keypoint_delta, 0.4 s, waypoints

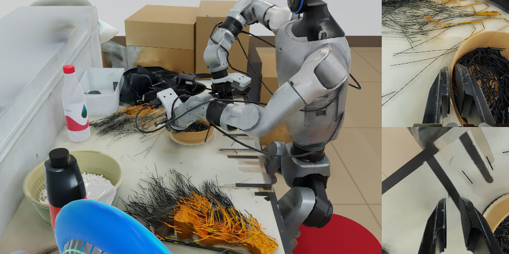R 118 563 1113, 27 94 -20, -57 -1 -82, 14. L -63 572 1027, -31 62 72, 86 -15 49, 6. Camera 612, 0 49 87, 100 0 0

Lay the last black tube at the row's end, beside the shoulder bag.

R484479511466494433464491468 L500500500496501498504499502
